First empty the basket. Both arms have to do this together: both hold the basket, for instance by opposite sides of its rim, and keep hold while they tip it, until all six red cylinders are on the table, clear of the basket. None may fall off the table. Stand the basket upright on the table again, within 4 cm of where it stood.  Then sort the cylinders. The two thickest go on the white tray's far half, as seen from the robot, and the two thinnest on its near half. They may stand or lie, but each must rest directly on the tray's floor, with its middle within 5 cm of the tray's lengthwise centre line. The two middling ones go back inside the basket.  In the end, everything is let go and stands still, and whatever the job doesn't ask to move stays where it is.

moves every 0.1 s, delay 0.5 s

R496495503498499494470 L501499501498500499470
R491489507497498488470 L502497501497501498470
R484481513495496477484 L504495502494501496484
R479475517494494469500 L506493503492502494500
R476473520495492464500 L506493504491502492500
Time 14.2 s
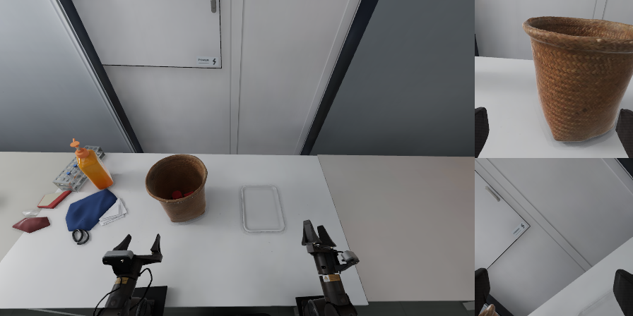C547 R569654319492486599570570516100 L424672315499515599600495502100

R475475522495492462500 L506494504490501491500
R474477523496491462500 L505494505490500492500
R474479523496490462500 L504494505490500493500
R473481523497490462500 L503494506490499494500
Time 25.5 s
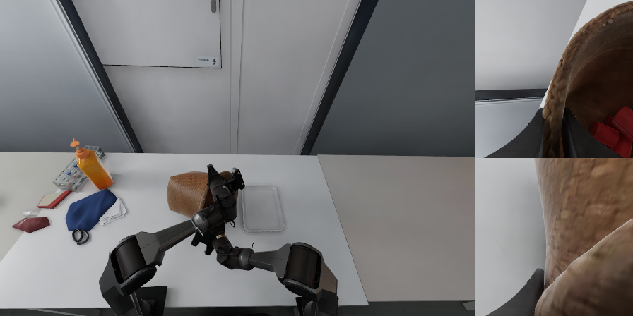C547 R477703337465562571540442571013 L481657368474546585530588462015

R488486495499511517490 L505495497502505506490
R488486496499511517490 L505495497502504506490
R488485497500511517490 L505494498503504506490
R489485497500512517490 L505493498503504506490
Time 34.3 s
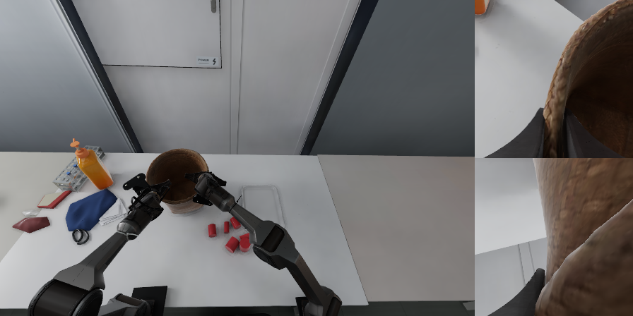C547 R470672379486571569403476506012 L417670360464563569577479560015

R498509487494504502490 L500509498500495494490
R498509487494504502490 L500509498500495494490
R499500493497502501490 L500501498500498497490
R500491500500500500490 L500492499500500500490
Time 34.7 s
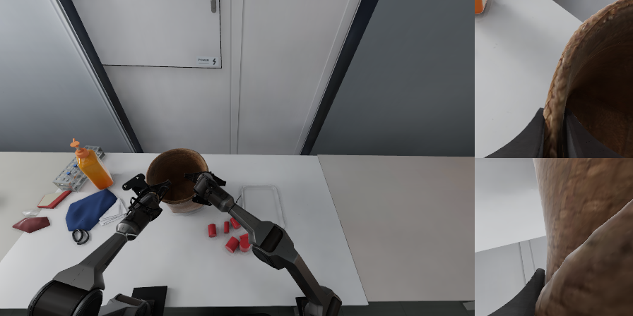C547 R470672379487570570403477506012 L417670360465563570577477559015

R503492495497500500490 L503491495497499500490
R506494490494500501490 L507489491496500500490
R508498485492500501490 L509492486494499500490
R510500483491499500490 L511494484494499500490
R511502482491500500490 L512496485493499499490
R511504482491500500490 L511498485493499499490
R508507484491501500490 L508502487494500499490
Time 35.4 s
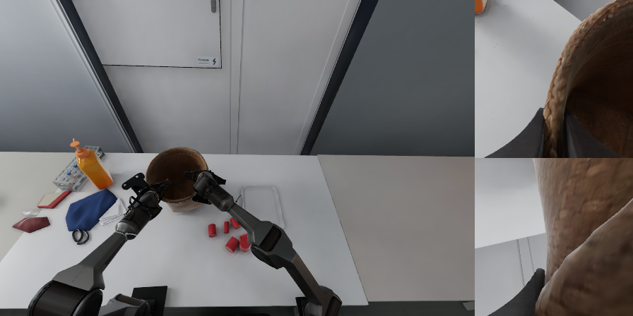C547 R470670380487570570403477505012 L417669360465564569577478560015

R506510486491500500490 L506506489494499499490
R504510489493500499490 L504507493496499499490
R504509492494501499490 L504509496
R504506494496501499490 L504507498
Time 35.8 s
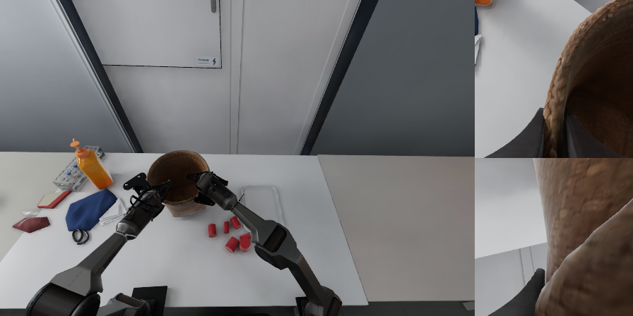C547 R472671376486575565403477505012 L420668356464569563576483562015

R504505494496501499490 L504506498
R504505494496501499490 L503506498
R504505494496501499490 L503505498
R504504494496501499490 L503505498
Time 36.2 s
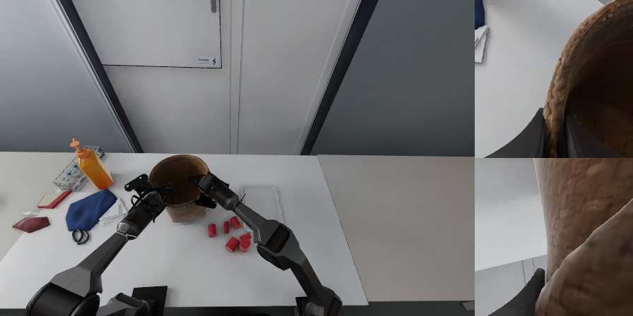C547 R473674374486578561403477506012 L420670354464572559576486563015

R504504494496501499490 L503505498
R504504495496501499490 L503505498
R504504495497501499490 L503505498
R504504495497501499490 L502504498
R503503496497501499490 L502504498
R502503496 L501504499
R502502497 L501504499
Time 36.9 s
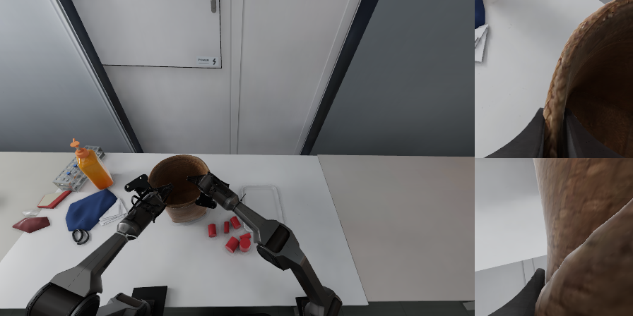C547 R473674374486578561403478506012 L420670354464572559576486563015

R501502497 L501504499
R501502498 L500504499
R501502498 L500504499
R500502498 L500504499
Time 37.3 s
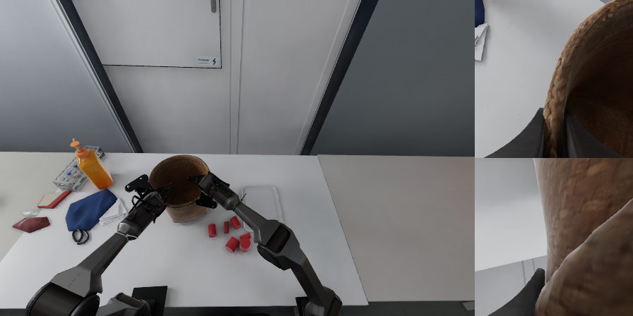C547 R473674374486579560403478506012 L421670354464572559576486564015

R500502499 L500504499
L499504498
L499504498
R499501499500501501540 L499504499499499499540
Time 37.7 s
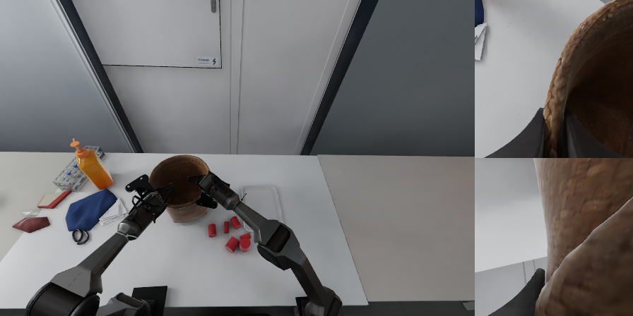C547 R474674374486579560403478506012 L421670354464572559576486563015

R499501499500501501540 L499504499499499499540
R499500501500502502533 L499502499500499498530
R499497506502503504513 L500497500502498497510
R499497507502503504500 L501495501502498497500
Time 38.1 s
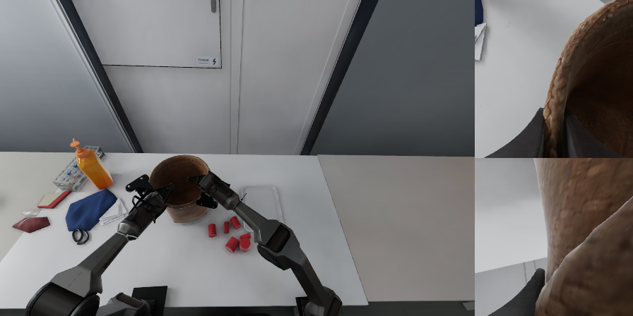C547 R474674373487579559402479506012 L421670354464572559576486563015

R499497506502503504500 L502495501502499497500
R500498506502504503500 L501495501502499498500
R501499505501503503500 L501495501502499498500
R504487498503504503500 L504484496503500498500
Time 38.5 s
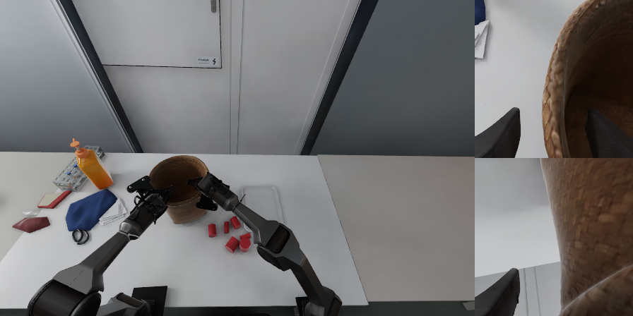C547 R474675371488582556402482505053 L421673353463573557577490563053

R505475491505505504500 L507473490504502498500
R506455481507505507500 L511457481506505496500
R505440473508505511500 L515448475508509496500
R507442468505508517500 L515448466510514495500
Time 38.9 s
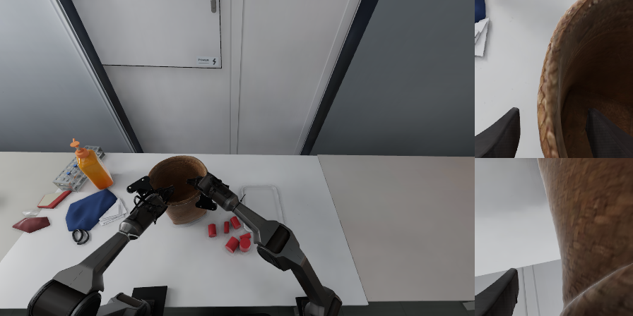C547 R473675371486581557402480505054 L421673353464574557577489563053

R511451467501512522500 L513453460511517496500
R513474471495517524500 L509469459510518498500
R513492475491520524500 L506486460508518501500
R511507479487521523500 L505499467507517503500
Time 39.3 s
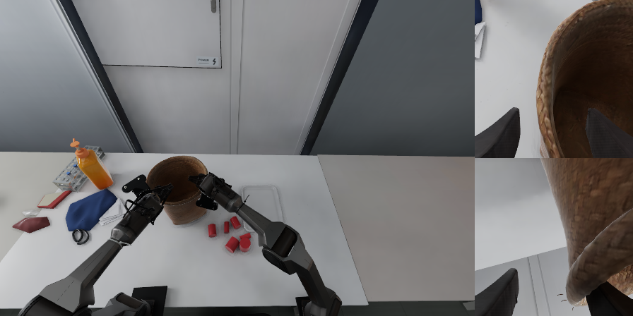C547 R476666369486577562404474510054 L423663349468572562577481561053

R509516481485521523500 L504504473508516503500
R508521482483522523500 L503507478509514504500
R509524485483523522500 L503509481510513505500
R510525487482524521500 L503511484510511506500
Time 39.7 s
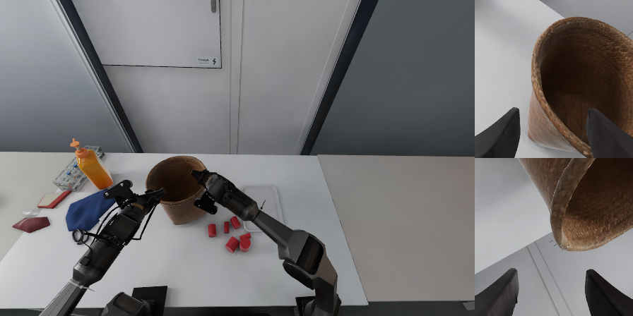C547 R480650359478572566415453524054 L427648337484564575584469544053

R510526487482524520500 L502512486510510506500
R509526486482525519500 L502513488510508506500
R509527486482525518500 L502514489510508507500
R509527486482526517500 L501515491510507507500
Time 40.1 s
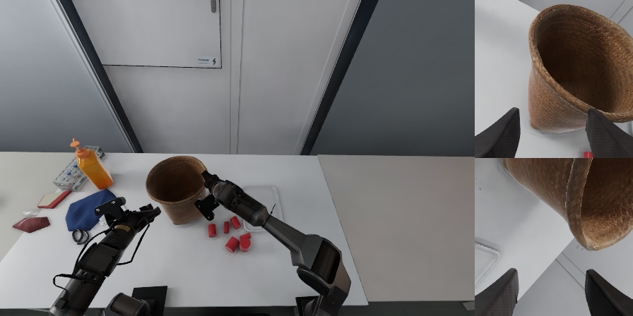C547 R485655353477577560437441551054 L427650327495557582591469527053

R510527487482527517500 L500514492511507508500
R510526486483527516500 L500514493511506508500
R510525486483528516500 L500514494511505509500
R510525486483528515500 L499515494511504509500
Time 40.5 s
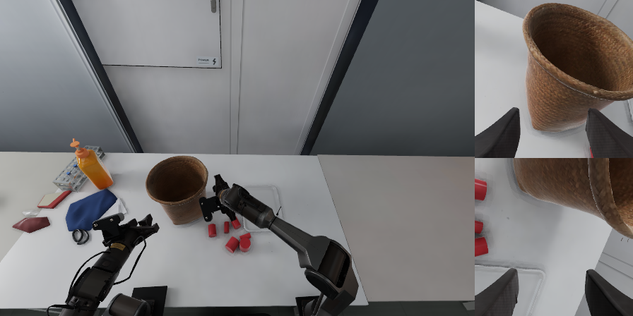C547 R489664348477583551467444576054 L427654321500548588595471515053

R510525486483529514500 L498515495511503509500
R510524485483529513500 L497515496511502509500
R510523485483529513500 L498515496511501509500
R510522486484529512500 L498515497511501508500
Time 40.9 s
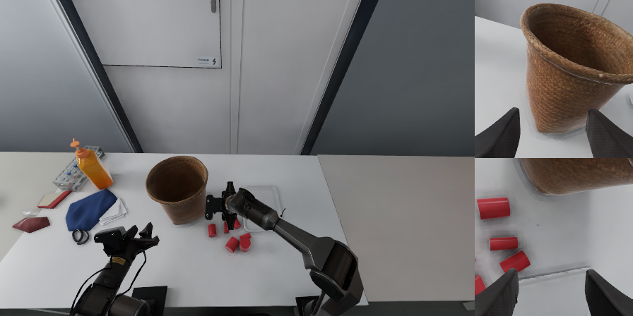C547 R494674344478588542501457590054 L427660318503538592597476507053

R509521486485528511500 L498514497510500508500
R507517488487524509500 L498512498509500507500
R506513490489520508500 L498509499508499506500
R503507494494513505500 L499504500505500504500
